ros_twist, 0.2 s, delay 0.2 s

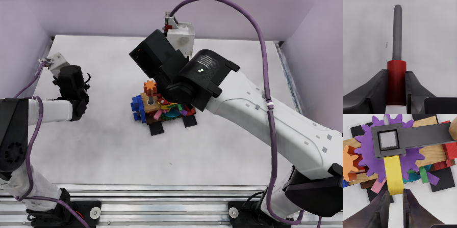R 325 -10 264, 77 2 -64, 2 -100 -1, 12. L 458 362 71, 77 52 -36, 60 -79 14, 15. Camera -2 3 704, 46 -3 -89, 0 -100 3

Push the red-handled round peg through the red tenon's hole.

right_twist: {linear: {x: 0.027, y: -0.134, z: 0.031}, angular: {x: -0.01, y: 0.25, z: 0.12}}
right_gripper: {position: 0.000}
left_twist: {linear: {x: -0.077, y: -0.074, z: 0.025}, angular: {x: -0.10, y: -0.09, z: -0.06}}
left_gripper: {position: 0.000}
